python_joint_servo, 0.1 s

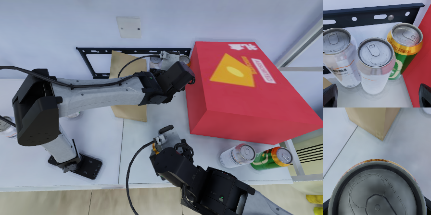R joints 78 71 54 -34 21 24, 127 3 177, 47 51 -72, 73 -68 -1, 66. L joints -44 101 76 -20 -42 -38, 408 72 186, 84 11 -53, 17 -98 6, 85. Camera 7 0 693, 44 9 -89, 32 -95 6
right.servo_j([1.367, 1.238, 0.948, -0.592, 0.363, 0.417])
right.gripper.move(0.066)
left.servo_j([-0.770, 1.770, 1.325, -0.351, -0.727, -0.664])
left.gripper.move(0.085)

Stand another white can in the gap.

right.servo_j([1.368, 1.230, 0.950, -0.584, 0.363, 0.418])
right.gripper.move(0.025)
left.servo_j([-0.781, 1.758, 1.345, -0.394, -0.735, -0.675])
left.gripper.move(0.092)
